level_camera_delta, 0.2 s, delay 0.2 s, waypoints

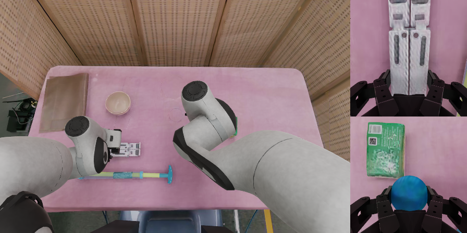R 135 752 241, 24 97 -2, -8 0 -100, 52. L -279 851 180, -1 100 0, 1 0 -100, 58. Camera 877, 1 93 37, 100 -2 0

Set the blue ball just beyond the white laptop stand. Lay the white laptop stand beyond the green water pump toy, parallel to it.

R504502514500500500460 L500504500500500500460
